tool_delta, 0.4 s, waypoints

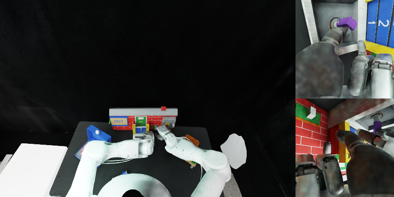R 99 1045 618, -26 87 43, -6 43 -90, 20, tips -50 -77 197, -47 -104 196, -26 -72 102, -8 -80 92, 10 -88 83. L -2 1079 579, -52 67 53, 66 -8 75, 25, tips -44 80 192, -43 113 192, -23 77 100, -6 82 91, 13 89 80. Camera 1183, 2 73 68, 100 -3 0

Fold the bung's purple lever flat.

R500500500500500500502t500499500i500501500 L513499521500500500502t500501500i500499500r500500500
